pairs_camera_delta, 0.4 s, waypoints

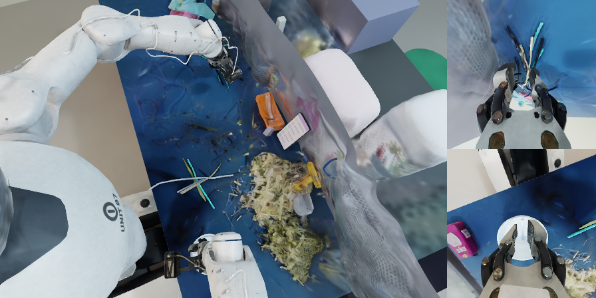R -89 346 791, -42 36 83, -8 -93 36, 20. L 2 -356 1037, 27 6 96, -83 52 20, 26. Camera 943, 0 -35 -94

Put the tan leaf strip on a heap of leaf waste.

R: position x=+8 y=-58 z=-27 rotation rx=+0.1 ry=+6.0 rz=+10.2 grip=+1 | L: grip=+1
